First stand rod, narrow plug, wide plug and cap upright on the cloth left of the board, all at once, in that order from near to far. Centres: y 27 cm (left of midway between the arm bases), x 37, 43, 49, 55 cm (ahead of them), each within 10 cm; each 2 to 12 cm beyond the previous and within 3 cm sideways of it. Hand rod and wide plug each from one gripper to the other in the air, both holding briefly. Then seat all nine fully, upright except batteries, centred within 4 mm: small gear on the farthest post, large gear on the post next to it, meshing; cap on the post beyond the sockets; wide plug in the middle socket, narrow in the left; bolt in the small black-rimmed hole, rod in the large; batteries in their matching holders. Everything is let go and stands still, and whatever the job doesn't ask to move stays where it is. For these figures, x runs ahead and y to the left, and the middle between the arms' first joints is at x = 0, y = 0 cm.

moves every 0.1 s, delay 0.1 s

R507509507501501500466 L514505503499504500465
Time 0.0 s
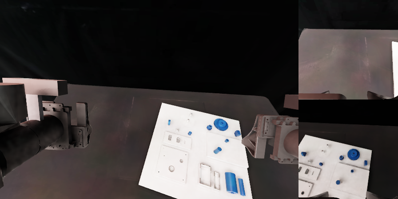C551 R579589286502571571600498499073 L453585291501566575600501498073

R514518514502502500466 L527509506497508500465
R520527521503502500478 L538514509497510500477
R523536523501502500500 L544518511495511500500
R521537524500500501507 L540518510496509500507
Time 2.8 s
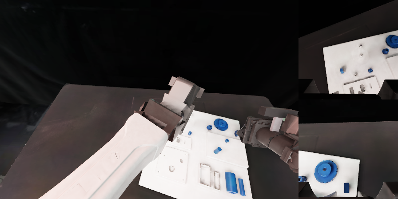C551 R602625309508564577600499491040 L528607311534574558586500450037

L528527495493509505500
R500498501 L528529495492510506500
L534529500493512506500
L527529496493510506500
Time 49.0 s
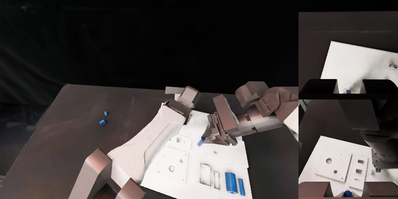C551 R549607293429571500500500600013 L530632326506580560600499492007

hold
hold
hold
L499487500
L499473499
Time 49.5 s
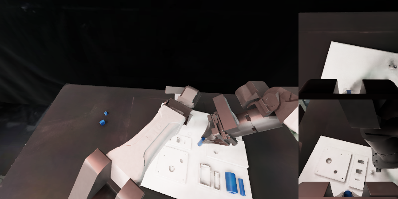C551 R549607293429571500500500600013 L530632326506580559600499492007

L486466497500503500494
L473468494500505501494
L460483489498507502494
L450498491497507503494
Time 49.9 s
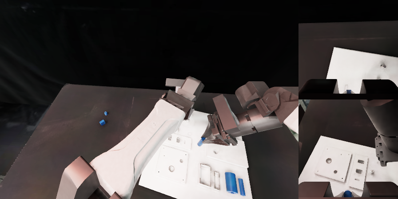C551 R549607293429571500500500600013 L527619324509579561599497489007

L450511493497507503494
L469517496497506502494
L474515497499507501494
L473510498501507499494
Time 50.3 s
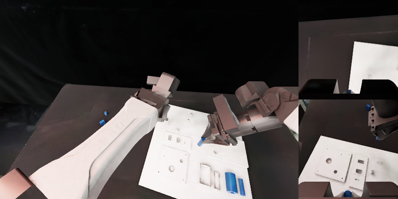C551 R549607293429571500500500600013 L510618322508581558599500486007

L465508494500508499494
L474504498501505499494
L471504502502504499494
L470507500502506500494
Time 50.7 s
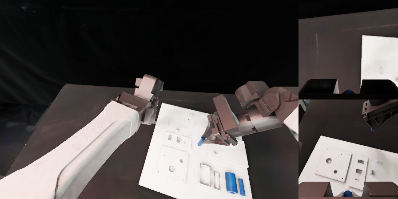C551 R549608293429571500500500600013 L500618319511581557598499482007

L463512493500507500494
L474512495499506500494
L470510498500505500494
L469510498501506500494
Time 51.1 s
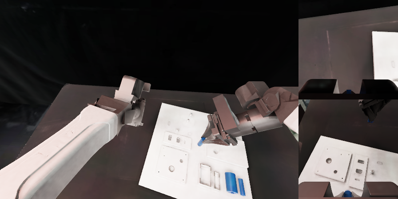C551 R549608293429571500500500600013 L489618318513581557598499478007

L463513492500507500494
L473512494499506500494
L470511496500506501494
L470512496500507501494
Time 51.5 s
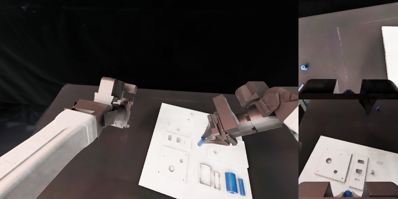C551 R549608293429571500500500600013 L478618316515581557597499475007

L463514491499508500494
L472513493499506500494
L470514494499506500494
L470515493499507500494
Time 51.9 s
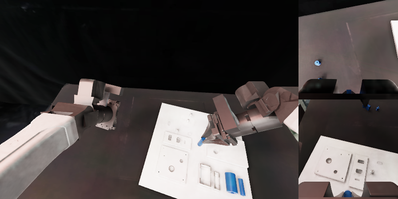C551 R549608293429571500500500600013 L467619314517581556596500472007

L467517491499509500494
L473516493499507500494
L475518494499506501494
L482519494499507500494
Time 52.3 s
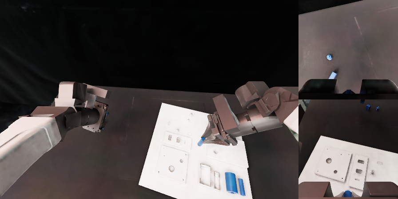C551 R549608293429571500500500600013 L456621312519581555595500468007

L484521493499507500494
L486521494499506500494
L488518496499504500494
L495519498499503500494
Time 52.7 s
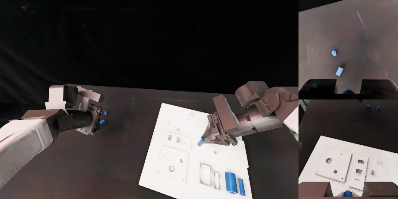C551 R549608293429571500500500600013 L451623311521581554593500463007

L500521498499503499494
L502524498498502499494
L501526497497501499494
L500527498
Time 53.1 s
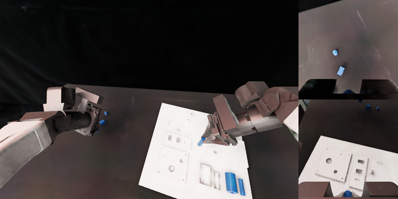C551 R549608293429571500500500600013 L450624311522580555592501461007

L500529498
L501530496497501499494
L501528496496501499494
L500527496496501499494
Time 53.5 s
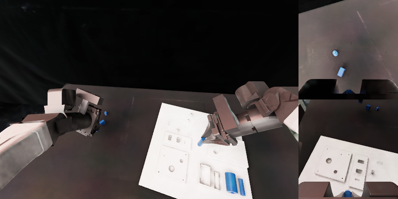C551 R549608293429571500500500600013 L450625311522580556592502461007

L500524497496500499494
L500524496496500499494
L500525495495500499494
L500523494495500499494
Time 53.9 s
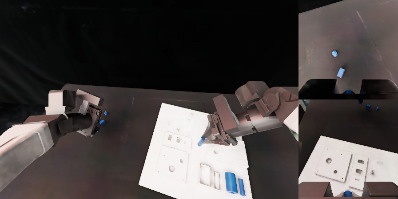C551 R549608293429571500500500600013 L450627311523580556592502460007

L500514496496500499494
L499504500
L500497503
L500496503
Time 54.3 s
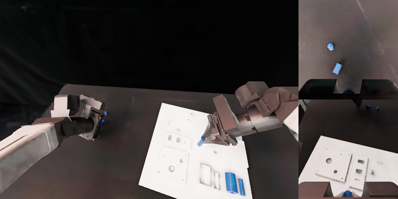C551 R549608293429571500500500600013 L450633309524582552592499460007

L500496503
L500496503
L500497503
L500497503
L500497502
L500498501
hold
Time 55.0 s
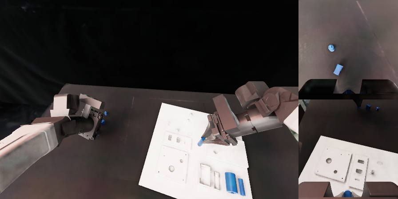C551 R549608293429571500500500600013 L450632310524582553592499460007

hold
L500502500
L500505500
L500507500
L500509500
L500512499
L500513497
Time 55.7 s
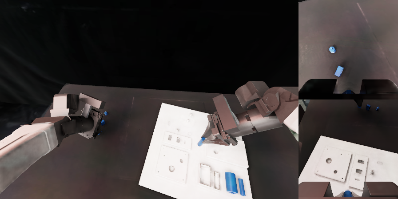C551 R549608293429571500500500600013 L450632311524581554592500460007

L500514496
L501513494
L501512493
L501512492
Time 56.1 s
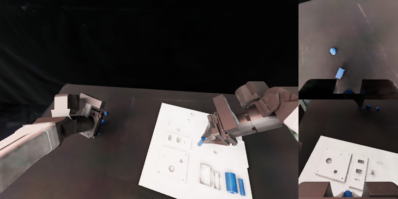C551 R549608293429571500500500600013 L450633312524580555592500460007

L501512492
L501512492
L501512492
L501510492
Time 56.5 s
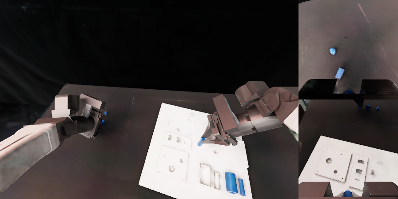C551 R549608293429571500500500600013 L450633312524580555592500460007

L500506496
L500502499
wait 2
L500496500501500500540
L500492501502500500540
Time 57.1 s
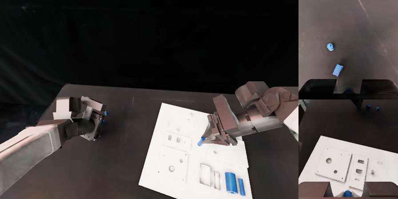C551 R549608293429571500500500600013 L450635310524581553592499460009

L500477504506500501535
L500463506511500501514
L505455504512505500500
L510450503513510498500
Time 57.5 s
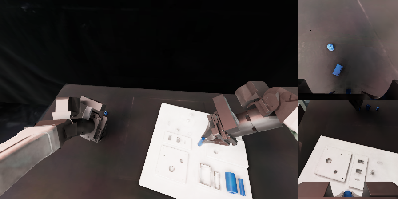C551 R549608293429571500500500600013 L450633310524580554592500460049

L523456499512516496494
L532465494511520495494
L541472490509522494500
L549476486509523493500
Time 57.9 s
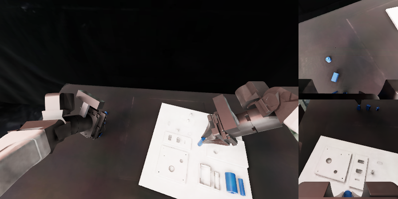C551 R549608293429571500500500600013 L455623311533573560586502449040

L542480488507519494500
L541480489507517494500
L541478492508516493500
L541478492509515493500
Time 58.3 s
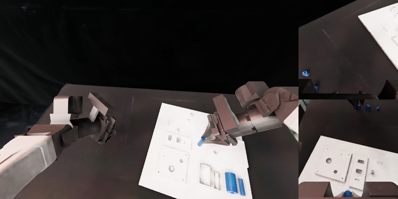C551 R549608293429571500500500600013 L468622307549569554575499434040

L545477491509516492500
L546477491509515492500
L547477492509515492500
L549478492509515491500
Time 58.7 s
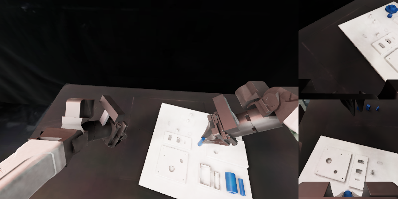C551 R549608293429571500500500600013 L481620304561563548564497423040

L549478492509515491500
L549479492509515490500
L534481495507510492500
L535483494506510492500
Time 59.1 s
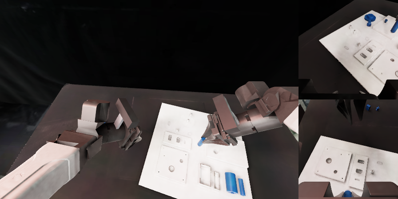C551 R549608293429571500500500600013 L495618302572556541550499413040

L537486494505510492500
L546487491505512491500
L537491492503510492500
L536494492502510492500
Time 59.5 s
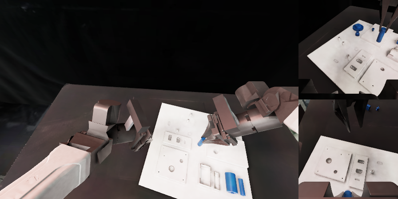C551 R549608293429571500500500600013 L507615300580549535540501408040

L537494493502510491500
L543494492502512491500
L549493489502515490500
L551490490502516489500
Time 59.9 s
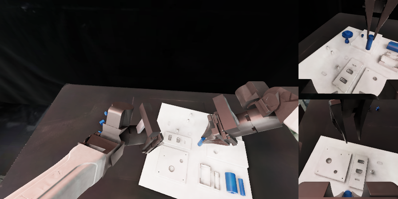C551 R549608293429571500500500600013 L518617297586543526529500404040

L546485495503515488500
L542480499504514488500
L537479500505513488500
L533480499504511489500
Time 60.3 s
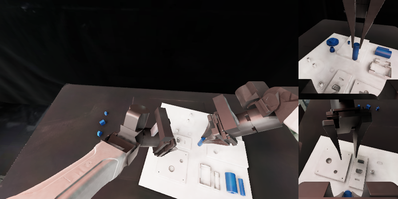C551 R549608293429571500500500600013 L530618294593536513515497401040

L529483498503510491500
L522484498502507493500
L519484500502506494500
L517485501502504495500
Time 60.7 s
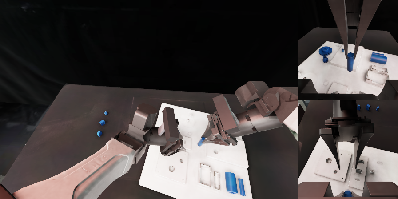C551 R549608293429571500500500600013 L537617293595529505506498400040

L517486502502504495500
L517488500501503496500
L516488500501503496500
L516488500501503497500
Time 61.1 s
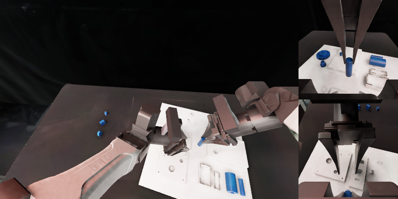C551 R549608293429571500500500600013 L540617293596527502503499400040

L514488502501502497500
L511488502501502497500
L508488502501501497500
L506489502
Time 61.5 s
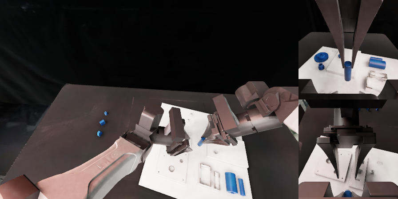C551 R549608293429571500500500600013 L543617293597526501501499400040

L506489502
L506490502
L505491501
L504493501
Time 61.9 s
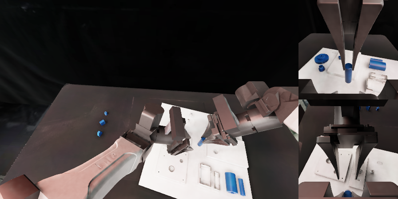C551 R549608293429571500500500600013 L543615293597525501501499400040

L502496500
hold
hold
hold
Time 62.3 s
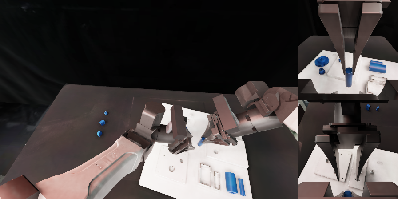C551 R549608293429571500500500600013 L544614294597524500500500400040

hold
L506501499
L511501499501501499500
L512502499
L511503501
L509503503
L508502504
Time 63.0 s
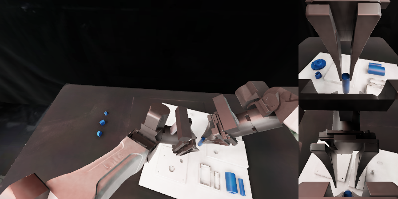C551 R549608293429571500500500600013 L548614292597523498498500400040

L508501505
L509501505
L506502505
L505503505500497501500
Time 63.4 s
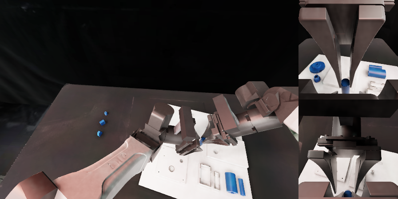C551 R549608293429571500500500600013 L551613292597522497497500400040

L503504505500497501500
L502504505500497501500
L501504505
L500503505
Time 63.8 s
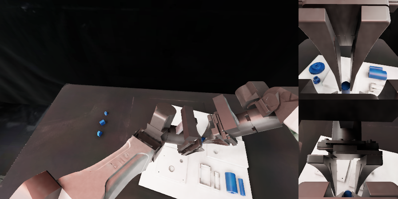C551 R549608293429571500500500600013 L552614292597522497497500400040

L500503505
L500503505
L500503504
L500502503
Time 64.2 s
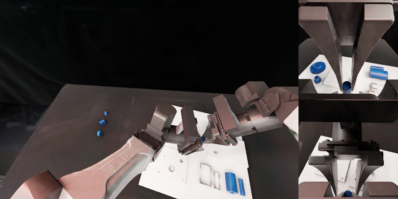C551 R549608293429571500500500600013 L552614293597523498498500400040

hold
hold
hold
L500499500500500500460
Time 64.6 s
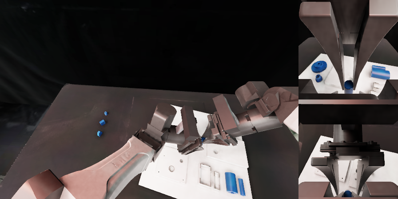C551 R549608293429571500500500600013 L552614294597523500500500400040

L500500499500500500460
L500500499500500500473
L500500499500500500488
L500500499500500500488
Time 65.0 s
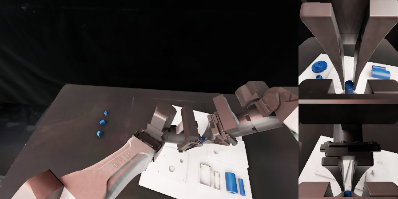C551 R549608293429571500500500600013 L552614294597523500500500400012

L500500499500501500488
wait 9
R500500500500500500530
R500500500500500500530
R500500500500500500527
R500500500500500500506
L499502499
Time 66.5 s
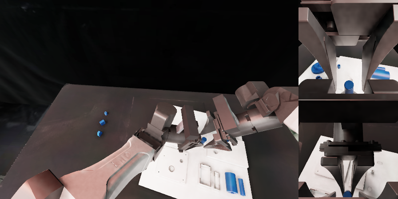C551 R549608293429571500500500600044 L552614294597523499499501400012

L499503500
L499502500
L499502500
L499502500
R508489499 L499502500
R516477499
R519473500500504499500 L486500500500499500490
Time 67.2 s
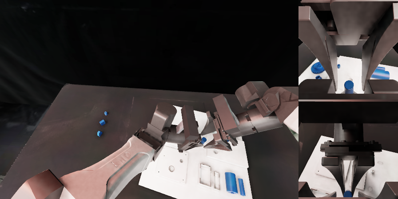C551 R550607293429571500500500600042 L552614293597523499499500400012

R521475502501509498500 L472499501
R516488499499514497491 L459501500500493500490
R512492499499517496492 L451495502501488499490
R510492501500517496500 L456486503504486498490
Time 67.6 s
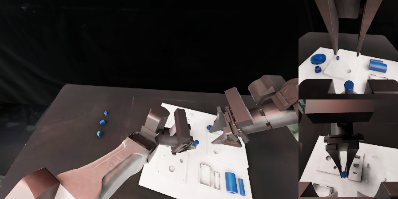C551 R555602293431572505508502600033 L545619292597526500502495400012

R511493506502518496500 L461478508507487497490
R512495509503518496500 L461478511507486496490
R513498509502519496500 L457483511506486497490
R515497510502519495500 L453488510505486498490
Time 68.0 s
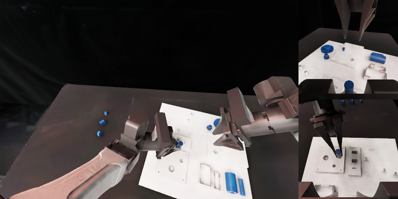C551 R557602293435575513524503597035 L531619292596526512513496401012

R516497512503520495500 L454489509505487498490
R516497511503520496500 L454488508505488498490
R517498510503520496500 L454488507505489498490
R517497511503520496500 L455489506506490498490
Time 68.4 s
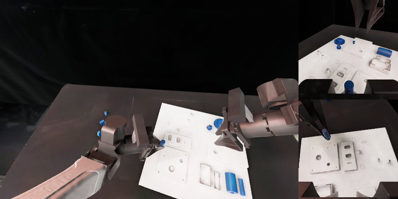C551 R560604294441578522540504592035 L516620293593526525527495404012

R517497512503520496500 L455489503506492498490
R517498512502520496500 L456491502506493499490
R518498511502520496500 L456491501506493499490
R519499510502521496500 L456493500505493499490
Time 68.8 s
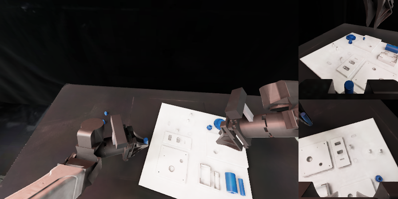C551 R564607296449580531555503583035 L501620295590526536538496407012

R519499509502521497500 L456496497504493500490
R518499509502521497500 L456498497503493500490
R518498510502520497500 L457498496503494500490
R518498510502520497500 L457498496502494500490
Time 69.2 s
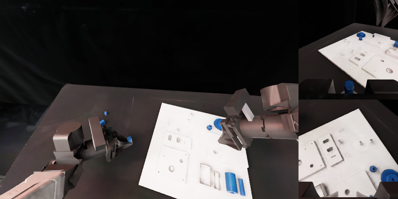C551 R568609297458583537569503572035 L485621296586525545547498412012

R518499510502520497500 L457499495502493500490
R518500509501520497500 L458500495502493500490
R518501509501520497500 L458501495502492500490
R518502509501520498500 L458502495502492500490
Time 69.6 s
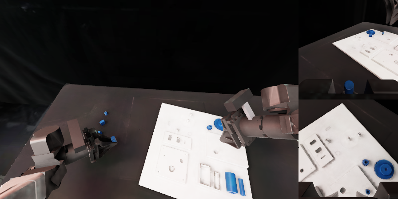C551 R572611299468585542581502559035 L470623297580525554556498417012

R518504508500520498500 L459504496502491500490
R519506508499522498500 L460508496501490500490
R520508509498524498500 L460513496500490500490
R516509508498520499500 L472513496500493499490
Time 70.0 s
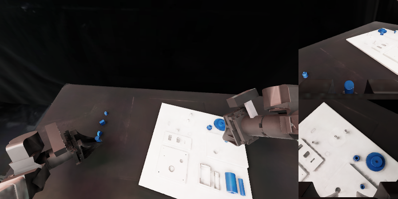C551 R576612300478586546590500543035 L456624297573525564566499425012

R517512507497522499500 L485519496500496500490
R517512507497524499500 L497522497
R518512508496526499500 L501517498
R518513508496528499500 L501507499504501501490
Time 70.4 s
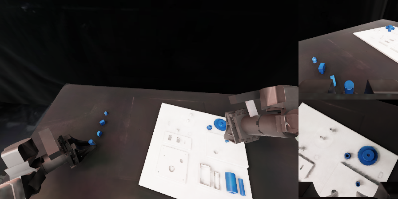C551 R579615301488588546597501525035 L450631295570526567570496429012

R518513509497527500500 L499497502505501502490
R517510510498525500500 L499494503506501502490
R514504511501519499500 L499495502504501501490
R510503512502512499500 L499495501504500501490
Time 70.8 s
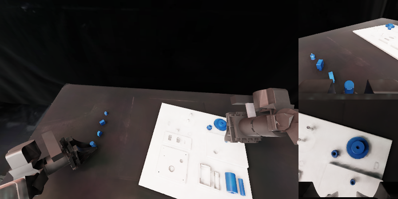C551 R583621301499591540600501502035 L450633295570526567570497428012

R506503511503507499500 L500496500
R505505510503504500500 L500497500
R504507509503503500500 L500498499
R504510507502502500500 L500497500
